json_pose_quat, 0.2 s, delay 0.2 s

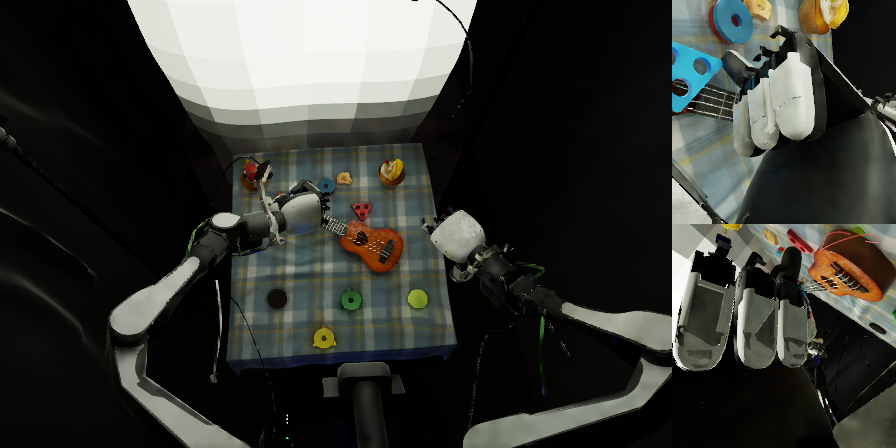R 403 -220 67, 2 42 -91, -87 -44 -22, 93, tips 37 135 71, 40 13 87, 26 79 3, 39 82 -12, 57 74 -22. L 557 99 49, 53 2 -85, 4 -100 0, 45, tips 22 -107 82, 23 -40 88, 19 -76 14, 35 -76 4, 52 -75 -7. Camera 71 33 1095, 37 -2 -93, -6 -100 -1
{"right": {"position": [0.403, -0.220, 0.067], "rotation": [0.189, -0.842, 0.495, 0.100], "gripper": 0.093, "thumb": [0.037, 0.135, 0.071], "index": [0.040, 0.013, 0.087], "middle": [0.026, 0.079, 0.003], "ring": [0.039, 0.082, -0.012], "little": [0.057, 0.074, -0.022]}, "left": {"position": [0.557, 0.099, 0.049], "rotation": [0.004, -0.961, -0.022, -0.277], "gripper": 0.045, "thumb": [0.022, -0.107, 0.082], "index": [0.023, -0.040, 0.088], "middle": [0.019, -0.076, 0.014], "ring": [0.035, -0.076, 0.004], "little": [0.052, -0.075, -0.007]}}

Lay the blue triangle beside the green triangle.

{"left": {"position": [0.551, 0.098, 0.060], "rotation": [0.020, -0.950, -0.017, -0.311], "gripper": 0.039, "thumb": [0.022, -0.108, 0.082], "index": [0.023, -0.039, 0.088]}}
